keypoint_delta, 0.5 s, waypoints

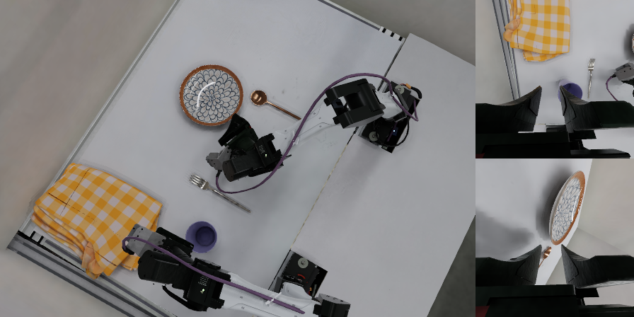R -12 1173 315, -52 57 64, -37 -82 44, 42. L -183 1014 -48, -56 76 33, 51 0 86, 42. Camera 1224, -1 98 17, 100 1 0

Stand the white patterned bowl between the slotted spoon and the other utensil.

R478524531503505496500499501 L500500500502500504498500496
